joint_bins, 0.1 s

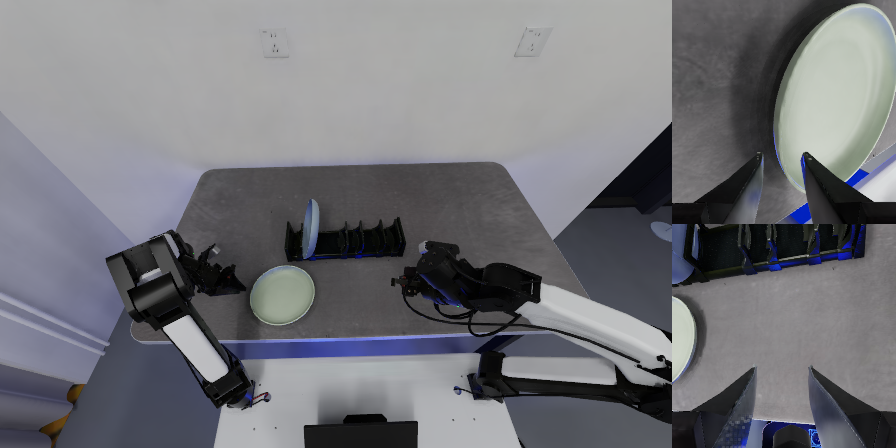R joints 60 58 60 -55 20 57, 188 -110 219, 56 30 -77, 2 -94 -35, 29. L joints 31 108 68 -72 33 37, 258 346 61, -2 -63 -78, 1 -78 63, 25. Camera -114 59 799, 64 -1 -77, -3 -100 -2

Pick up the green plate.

128 128 128 128 128 128 95 126 129 124 134 128 126 80
